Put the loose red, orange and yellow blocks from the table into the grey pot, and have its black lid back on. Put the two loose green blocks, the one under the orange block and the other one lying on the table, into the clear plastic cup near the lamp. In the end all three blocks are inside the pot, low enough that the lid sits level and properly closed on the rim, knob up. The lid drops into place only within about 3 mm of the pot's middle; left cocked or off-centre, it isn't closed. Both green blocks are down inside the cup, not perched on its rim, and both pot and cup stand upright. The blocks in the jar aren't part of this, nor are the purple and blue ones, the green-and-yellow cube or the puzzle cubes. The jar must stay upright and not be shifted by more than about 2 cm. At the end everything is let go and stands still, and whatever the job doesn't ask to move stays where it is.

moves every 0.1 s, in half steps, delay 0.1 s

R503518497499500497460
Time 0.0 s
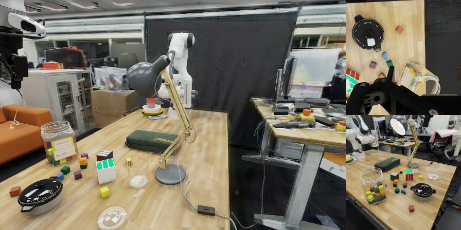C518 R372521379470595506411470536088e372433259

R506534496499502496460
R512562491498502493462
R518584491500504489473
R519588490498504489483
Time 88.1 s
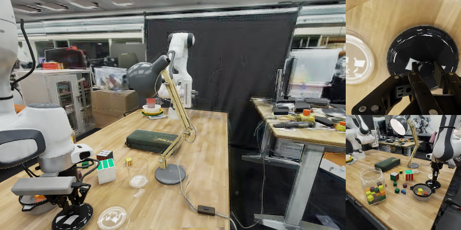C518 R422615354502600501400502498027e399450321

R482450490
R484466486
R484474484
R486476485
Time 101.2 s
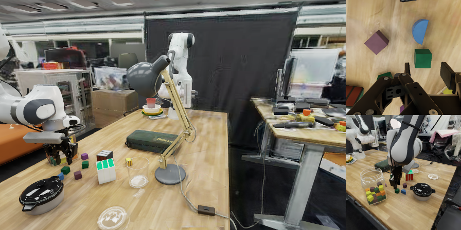C518 R380612413500600502400500505048e373461336

R501516498
R500508500
hold
R503496499
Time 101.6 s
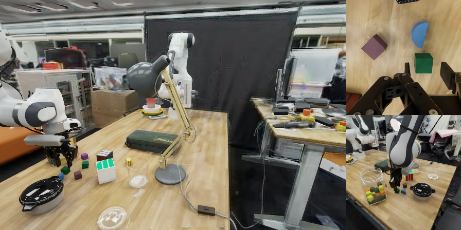C518 R380615413500600500400500507048e373463338

R503494499
R505494498
R505494498
R506494496
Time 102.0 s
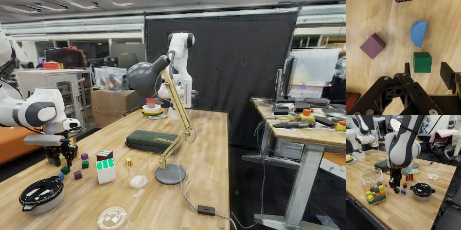C518 R380615413500600500400500506048e373463338

R503494497
R501496496
R499496496
R499496496
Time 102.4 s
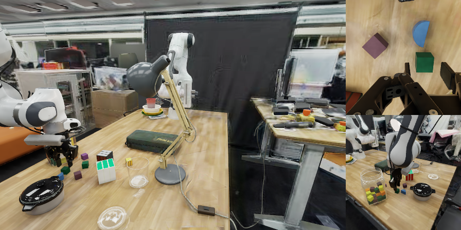C518 R380615413501600500400501506048e373463338

R499506497
R499516497500504500500
R499524497
R499532497
R500532500
R499528502
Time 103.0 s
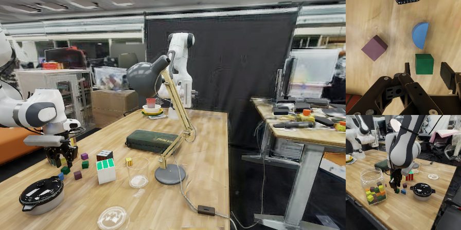C518 R380616412501600500400501507048e372463338

R500522506
R499518510
R499516510
R499516510
R498516512504500501460
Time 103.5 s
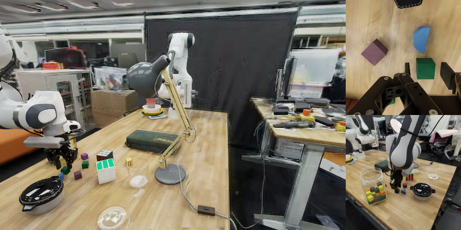C518 R381617411501600499400501507048e372464339

R498512512504500501460
R497510509504500501460
R496504505503500503465
R497500503501500503475
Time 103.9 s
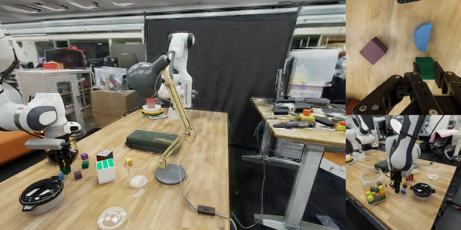C518 R381619412502600500400502507025e372466340

R498500499501500503475
R498500499499500502475
hold
hold
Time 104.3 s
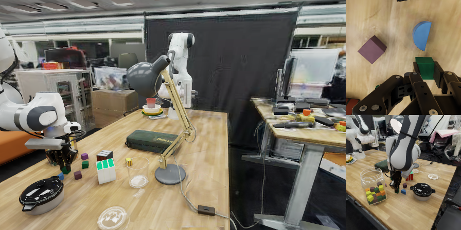C518 R380619413501600500400501508025e373466340

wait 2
R499486496
R499472491
R500446494
R499422497
R500424494
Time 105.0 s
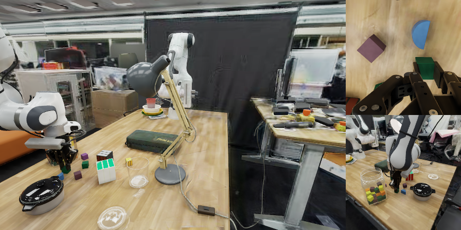C518 R380618414500600501400500508025e373465339

R501436485
R504456476
R507472473
R507478473494498498490
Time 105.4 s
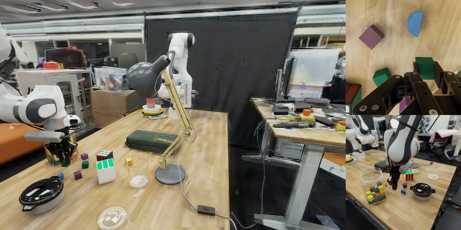C518 R379612415499600502400499508025e373461336

R508480477
R507482486
R505486493
R503494499
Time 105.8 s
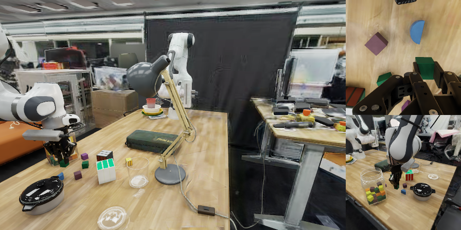C518 R380610413500600500400500508025e373459335

hold
R501504503
R501506503
R501506504
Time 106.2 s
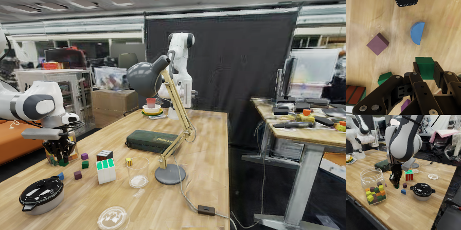C518 R380608412500600500400500507025e373458334

R501506504
R501506504
R501506504
R501506504
R501506504
R517502495
R530498487
R554488472500504500490
R572480459
